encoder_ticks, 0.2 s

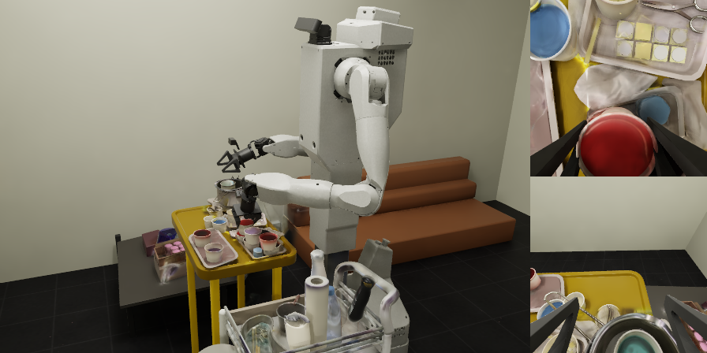R joints 32 -4 -4 127 -5 -26 0, 441 -249 226, 93 0 -36, 0 -100 0, 89. L joints 8 26 -39 -101 -40 36 74, 422 35 67, 0 -35 -94, -100 -1 0, 63. Camera 942 1774 937, -31 -89 -34, -94 33 0
2412,2007,2008,3492,1993,1747,2044,89,2137,2343,1608,903,1596,2459,2891,63

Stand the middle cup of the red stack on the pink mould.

2412,2007,2008,3492,1993,1747,2044,90,2147,2350,1609,872,1590,2482,2917,63
